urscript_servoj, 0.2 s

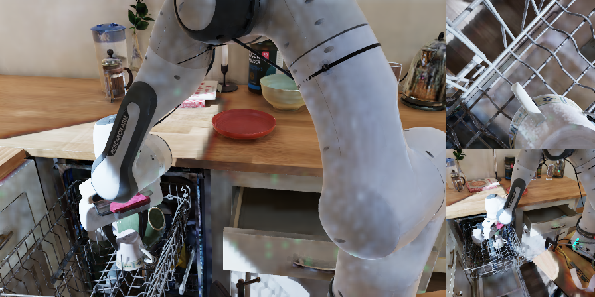R joints 34 37 7 -119 -11 157 -109, 416 389 -182, -1 0 -100, -44 90 0, 65. Camera -340 290 459, 87 -17 -46, -19 -98 0
servoj([0.5992, 0.6519, 0.1295, -2.0806, -0.1858, 2.7380, -1.9077])
rq_move(53)

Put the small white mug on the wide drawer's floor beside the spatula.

servoj([0.5574, 0.4657, 0.1859, -2.1386, -0.1518, 2.6085, -1.9281])
rq_move(181)
